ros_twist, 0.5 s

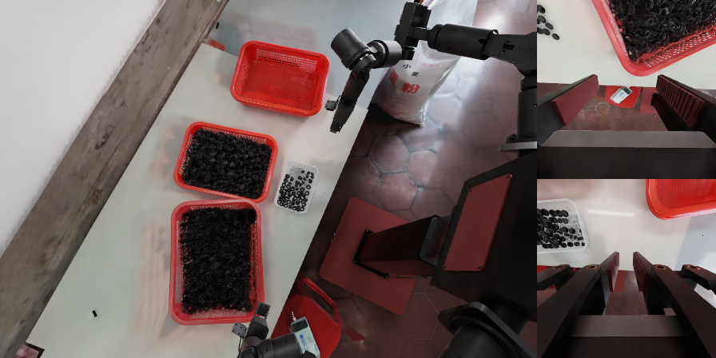R 410 -214 174, 0 0 -100, 6 -100 0, 22. L 389 464 184, 4 -1 -100, 4 -100 2, 86. Camera 424 292 1245, 10 -22 -97, -91 -42 0

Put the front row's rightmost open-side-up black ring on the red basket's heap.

right_twist: {linear: {x: -0.004, y: 0.052, z: -0.006}, angular: {x: -0.01, y: 0.01, z: 0.02}}
right_gripper: {position: 0.024}
left_twist: {linear: {x: 0.000, y: 0.000, z: 0.000}, angular: {x: 0.00, y: 0.00, z: 0.00}}
left_gripper: {position: 0.086}
